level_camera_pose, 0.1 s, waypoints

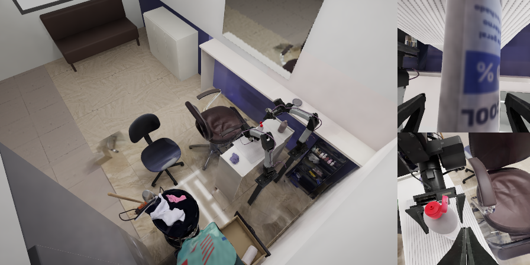R 622 1593 1271, -80 57 -20, -24 0 97, 0. L 587 1733 1202, 76 48 43, -52 5 85, 89. Camera 2139, 0 82 57, 100 0 0
R655898568420557480476500597000 L647933551576548543448505585089

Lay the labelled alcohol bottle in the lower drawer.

R655898568421558480476500597000 L647930552575548546448499586090
